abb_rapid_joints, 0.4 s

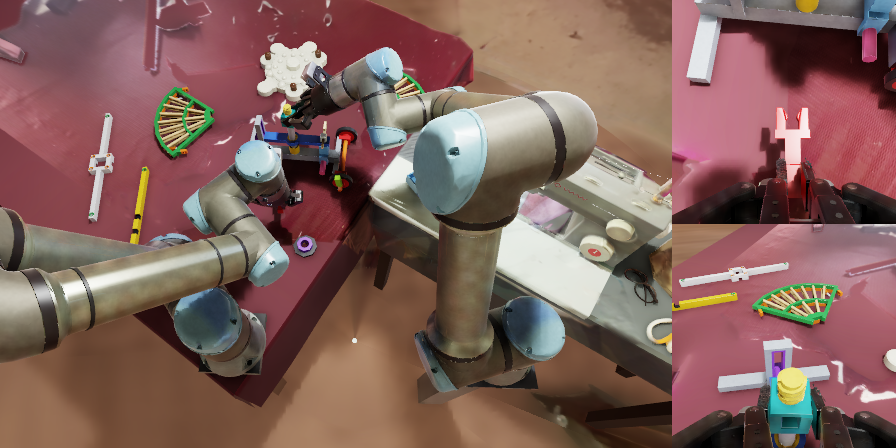R joints 108 -66 107 -161 -49 132, 532 193 181, 17 74 -65, 98 -22 1, 33. L joints 40 -115 151 -137 -77 131, 327 211 86, 28 1 -96, 1 -100 0, 14. Camera -198 44 975, 47 3 -88, 3 -100 -1
T_ROB_R: MoveAbsJ [107.8,-66.4,106.6,-160.6,-49.2,131.7], vmax, fine, tool0;
T_ROB_R: g_MoveTo 33.3;
T_ROB_L: MoveAbsJ [40.5,-114.9,151.2,-136.7,-77.5,131.2], vmax, fine, tool0;
T_ROB_L: g_MoveTo 13.6;

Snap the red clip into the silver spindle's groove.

T_ROB_R: g_MoveTo 0.0;
T_ROB_L: MoveAbsJ [53.9,-103.5,144.4,-146.1,-84.3,157.6], vmax, fine, tool0;
T_ROB_L: g_MoveTo 0.2;
